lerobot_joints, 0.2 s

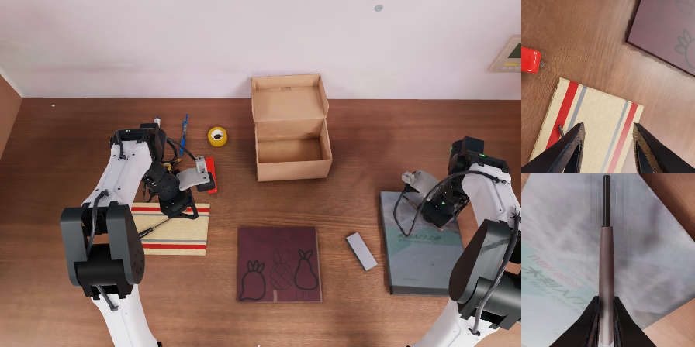R joints -19 117 87 -60 1 -59, 362 -369 60, -1 -1 -100, 65 -76 0, 11. L joints 3 122 97 -78 23 72, 362 206 87, -18 -40 -90, -88 -34 33, 40. Camera 28 17 921, 46 3 -89, 2 -100 -2
{"right_j1.pos": -18.9, "right_j2.pos": 117.3, "right_j3.pos": 87.0, "right_j4.pos": -60.3, "right_j5.pos": 1.1, "right_j6.pos": -58.6, "right_grip.pos": 12, "left_j1.pos": 2.9, "left_j2.pos": 122.4, "left_j3.pos": 97.3, "left_j4.pos": -77.5, "left_j5.pos": 22.7, "left_j6.pos": 72.0, "left_grip.pos": 43}

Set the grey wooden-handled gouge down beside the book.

{"right_j1.pos": -20.0, "right_j2.pos": 120.9, "right_j3.pos": 85.8, "right_j4.pos": -56.9, "right_j5.pos": 1.8, "right_j6.pos": -64.8, "right_grip.pos": 0, "left_j1.pos": 2.9, "left_j2.pos": 122.4, "left_j3.pos": 97.3, "left_j4.pos": -77.5, "left_j5.pos": 22.7, "left_j6.pos": 72.0, "left_grip.pos": 43}
